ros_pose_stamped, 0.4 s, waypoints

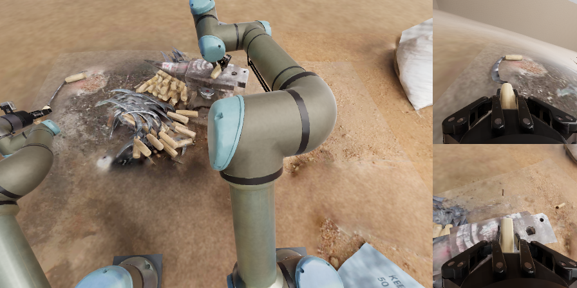R 807 -59 394, 28 -22 -94, -53 -85 4, 38. L 772 864 156, 82 -8 -56, 6 -97 24, 33. Camera 77 -4 957, 50 -4 -87, -4 -100 2
right_pose: {position: {x: 0.8072, y: -0.0594, z: 0.3936}, orientation: {x: 0.947, y: -0.268, z: 0.165, w: 0.069}}
right_gripper: {position: 0.0379}
left_pose: {position: {x: 0.7717, y: 0.8637, z: 0.1562}, orientation: {x: 0.880, y: 0.083, z: 0.459, w: 0.090}}
left_gripper: {position: 0.0326}

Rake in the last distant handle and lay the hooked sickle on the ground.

right_pose: {position: {x: 0.8071, y: -0.0594, z: 0.3928}, orientation: {x: 0.947, y: -0.268, z: 0.165, w: 0.069}}
right_gripper: {position: 0.0538}
left_pose: {position: {x: 0.6759, y: 0.8428, z: 0.1578}, orientation: {x: 0.878, y: 0.039, z: 0.459, w: 0.125}}
left_gripper: {position: 0.0000}
